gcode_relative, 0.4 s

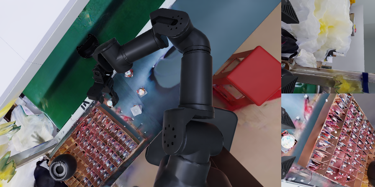R 386 -193 30, -2 67 -74, 100 4 0, 61. L 481 349 240, 94 -23 -25, -24 -97 -2, 108. Camera 94 -336 853, 16 6 -99, -96 -24 -17

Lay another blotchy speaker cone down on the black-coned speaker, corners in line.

T1 G91 G1 X-0.5 Y4.1 Z-10.8 A0.0 B0.0 C0.0 S62.2
